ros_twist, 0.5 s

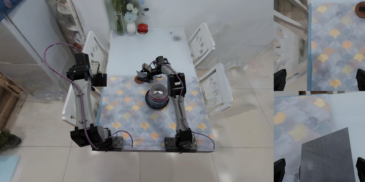R 519 14 60, 2 89 -46, 100 -4 -4, 90. L 270 273 325, 48 0 -88, 0 -100 1, 90. Camera -191 31 976, 52 2 -85, 2 -100 -1

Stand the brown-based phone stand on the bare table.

right_twist: {linear: {x: 0.000, y: 0.009, z: -0.004}, angular: {x: -0.01, y: -0.01, z: 0.00}}
right_gripper: {position: 0.045}
left_twist: {linear: {x: 0.000, y: 0.000, z: 0.000}, angular: {x: 0.00, y: 0.00, z: 0.00}}
left_gripper: {position: 0.090}
